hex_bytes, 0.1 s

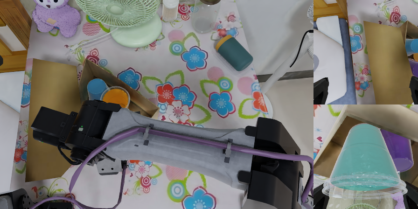R -98 569 199, 1 87 49, -100 4 -6, 81. L -345 404 268, 0 89 45, 100 -1 1, 90. Camera 712, 0 92 40, 100 0 0

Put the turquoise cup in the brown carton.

8397F285C8098087FD1EF800800800800800800000
